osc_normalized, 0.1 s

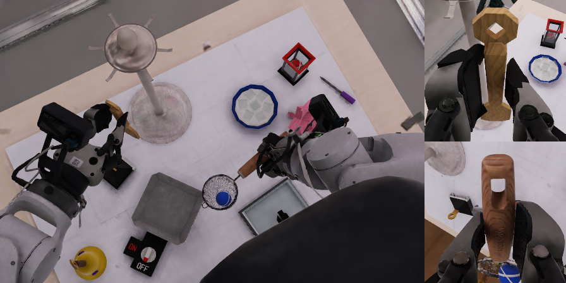R 312 -139 187, 41 21 -89, -86 -23 -45, 23. L 448 76 367, 54 -79 -27, -82 -57 1, 14. Camera 195 35 1134, 19 -10 -98, -45 -89 0

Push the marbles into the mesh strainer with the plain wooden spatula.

[0.040, -0.033, 0.006, -0.005, -0.009, -0.014, 0.86, 0.021, -0.002, 0.015, -0.006, -0.002, -0.006, 1.00]
